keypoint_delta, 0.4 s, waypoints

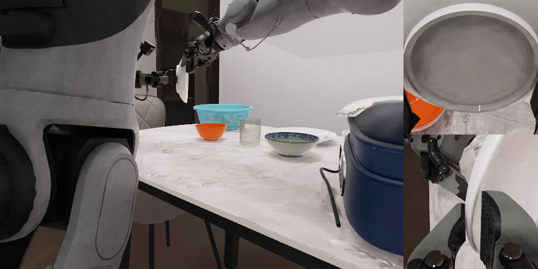R -53 -39 941, -71 45 54, 70 46 54, 9. L -82 5 994, 100 0 0, 0 0 -100, 80. Camera 222, 0 18 98, 100 0 0

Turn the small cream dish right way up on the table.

R500500500507504505494495495 L500500500500500516500499484
